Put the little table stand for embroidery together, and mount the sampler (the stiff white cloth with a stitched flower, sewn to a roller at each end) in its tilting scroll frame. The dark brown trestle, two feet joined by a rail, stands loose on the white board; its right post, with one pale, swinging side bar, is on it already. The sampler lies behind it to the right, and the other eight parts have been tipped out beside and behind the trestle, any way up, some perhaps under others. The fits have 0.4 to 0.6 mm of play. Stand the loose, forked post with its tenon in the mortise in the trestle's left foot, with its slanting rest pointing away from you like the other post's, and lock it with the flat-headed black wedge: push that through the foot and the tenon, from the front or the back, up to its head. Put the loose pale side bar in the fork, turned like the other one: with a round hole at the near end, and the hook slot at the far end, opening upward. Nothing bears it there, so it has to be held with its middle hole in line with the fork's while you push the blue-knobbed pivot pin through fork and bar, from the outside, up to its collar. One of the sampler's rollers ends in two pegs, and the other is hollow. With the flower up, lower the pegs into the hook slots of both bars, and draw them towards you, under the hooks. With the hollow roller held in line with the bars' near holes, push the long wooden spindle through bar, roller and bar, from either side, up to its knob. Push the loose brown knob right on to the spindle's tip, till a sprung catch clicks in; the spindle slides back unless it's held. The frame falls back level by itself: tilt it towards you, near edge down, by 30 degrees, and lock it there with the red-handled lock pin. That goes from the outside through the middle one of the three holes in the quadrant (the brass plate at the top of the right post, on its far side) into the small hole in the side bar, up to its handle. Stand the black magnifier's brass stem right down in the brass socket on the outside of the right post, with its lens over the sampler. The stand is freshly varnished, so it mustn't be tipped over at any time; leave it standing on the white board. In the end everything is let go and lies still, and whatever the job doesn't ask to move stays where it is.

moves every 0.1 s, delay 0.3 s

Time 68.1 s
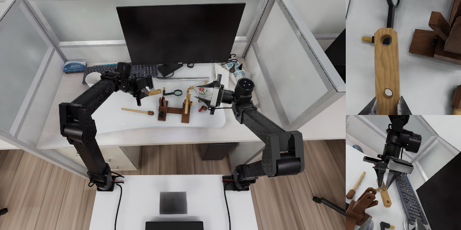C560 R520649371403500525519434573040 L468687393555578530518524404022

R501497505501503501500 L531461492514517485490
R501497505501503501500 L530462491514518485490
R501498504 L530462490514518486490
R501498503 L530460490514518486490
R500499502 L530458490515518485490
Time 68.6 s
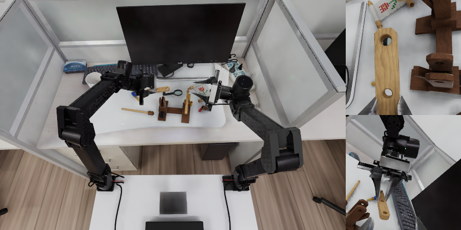C560 R518645372403496523519433571040 L480676389573563526501537407022

L529458490515518485490
L527462489513517486490
L519470492510513489490
L516474492508511491490
L516474493508511491490
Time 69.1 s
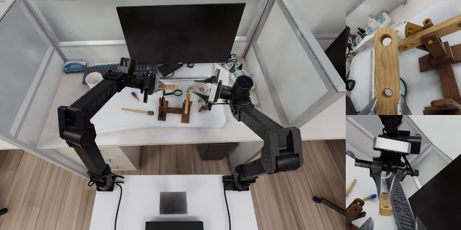C560 R518645373403495525521432570040 L491665385587546516488553416022

L516474491508511491490
L514476492507510491490
L510480493506507493490
L509481494505506494490
L508481494505507494490
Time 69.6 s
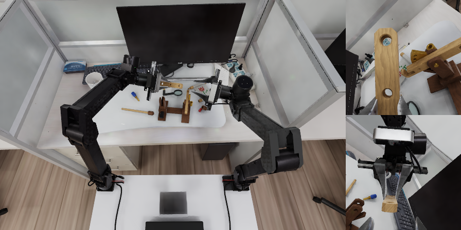C560 R518645373403495525521432570040 L496659383593537508482561423022

L509480493505507493490
L509480492505507493490
L510480492505507494490
L507482493504506495490
L505485494503505495490
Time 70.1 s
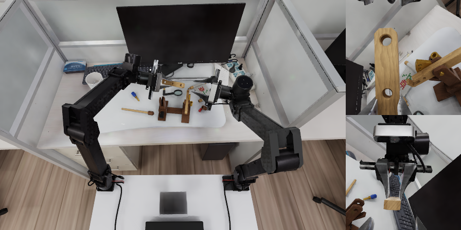C560 R518645373403495525521432570040 L499657383594533505481565427022

L503487494502504496490
L503487494502504496490
L503487494502503496490
L503487495502503496490
L502489496501502497490
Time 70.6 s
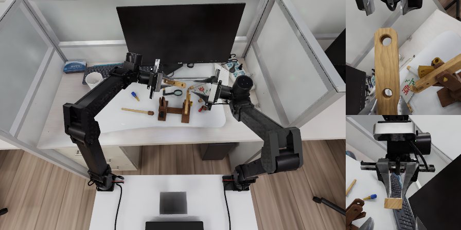C560 R518645373403495525521432570040 L500655382595530502480568429022

L501491497
L500493498
L500497499
hold
hold
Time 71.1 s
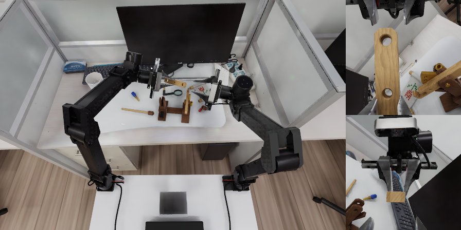C560 R518645373403495525521432570040 L501652381596528500480569430022

hold
R490499502
R483499504499500500500
R485499505
R488499505
R488499504500501501500
R488499504
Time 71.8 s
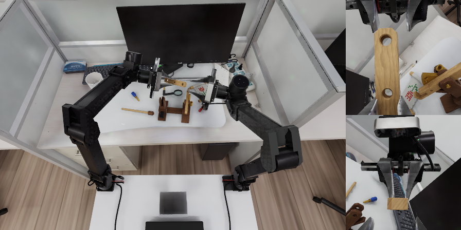C560 R514645374403495524521433571040 L501652381596527500481569430022

R491498504
R493497503
R496497502
R495498502
R494498503500501500500
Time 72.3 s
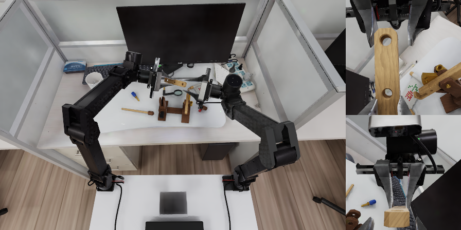C560 R509645375403495525522434572040 L501652381596527500481569430022

R492498503
R496498502
R499499501
hold
R500499501500500500469
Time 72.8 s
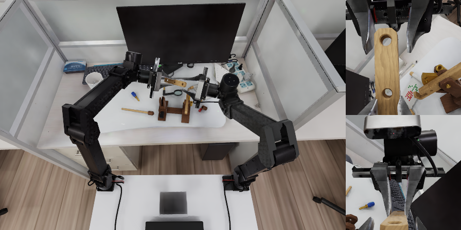C560 R506644376404495526523434571040 L501652381596527500481569430022

R500499501500500500469
R500499501500500500480
R500500500500500500488
R500500500500500500488
R500500500500500500488
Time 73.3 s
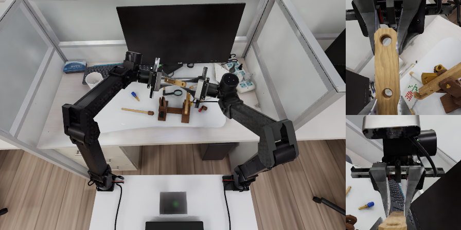C560 R506644377404495526523434571022 L501652381596527500481569430022

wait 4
L500500500501500500516
L500500500501500500516
L500500500500500500512
hold
hold
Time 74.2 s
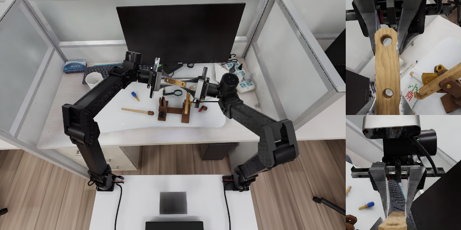C560 R506644377404495526523434572022 L501652381596527500481569430025

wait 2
L491499500
L481497500500500501500
L472499502501500505500
L469501503502500508500
R496500499503503498490 L470513505501501514500
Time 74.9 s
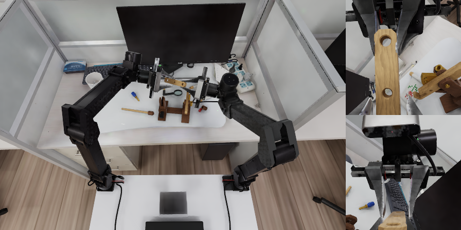C560 R506644377404495526523434572022 L501652380596527500480569430037

R493501498506506496490 L472525509500501518500
R490503497510510494490 L473530509500501522500
R488506498512512492490 L472529509501501522500
R487509498513514491490 L472529509502500522500
R487510498513514491490 L471529510501500523500
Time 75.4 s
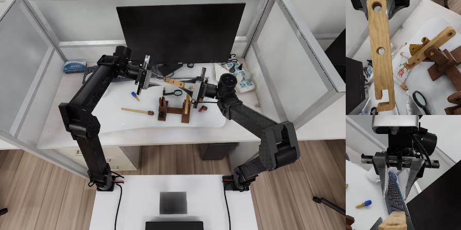C560 R504644376405497530524430567022 L487655384590543501469567432037

R488511498513514491490 L471528511501500523500
R488511499514514491490 L471528510501501523500
R488512499514515491490 L470529510501501522500
R488511499515515491490 L470528510501500522500
R488511499515514491490 L470527510501500523500
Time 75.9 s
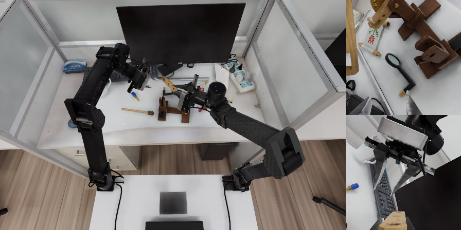C560 R497648374412502548524415548022 L475666390571571503448555435037

R489513499515514491490 L470526510501500523500
R489516498515514492490 L470527510501500523500
R488516498515515492490 L470527510501500522500
R488515499515515492490 L470526511501501522500
R490514499514514493490 L472523511501501522500
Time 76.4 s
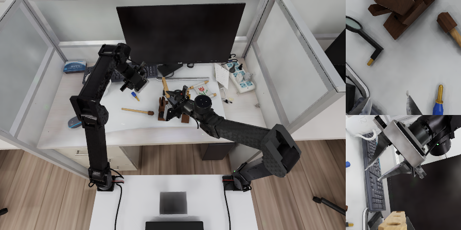C560 R491654372423504564518405527022 L463677395547588505433539437037

R495508500510509496490 L480516507500500515500
R497507500508507497490 L483514505500500513500
R496507499508507497490 L483513505501500512500
R495510498507506497490 L483513506501501513500
R497507499506505498490 L486512505500501511500
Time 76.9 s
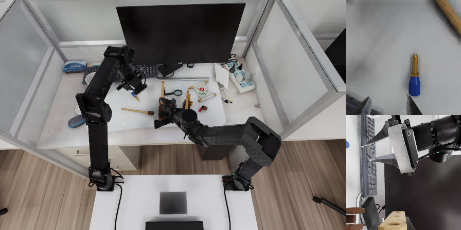C560 R484664370438500578507400505022 L452688400517598508423518438037

R500502500504503499490 L490508502500500507500
R500502499503502500490 L492506502500500506500
R500503499503502500490 L491506502500500506500
R499506499503502500490 L491505503500500507500
R499506499 L491507503500500507500
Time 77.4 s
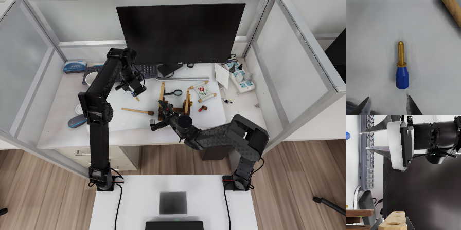C560 R482668370443496582502400497022 L447692402505599509421509439037

R500505499502501500490 L491508502500500507500
R500504499 L492506502500500506500
L493505501499500504500
L496503500
R501498499 L496502499
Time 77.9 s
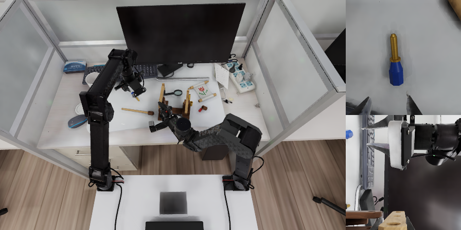C560 R482671369445495583501400494022 L444694403497599510421504439037

L496502499
L496502499
L497502499
L498501499
hold
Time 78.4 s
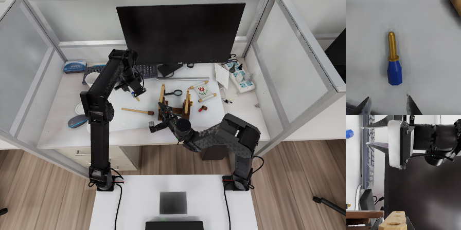C560 R482672369445495583501400494022 L444695403496599510421503439037

hold
hold
L499509501
L499516502
L499514502
L500511503
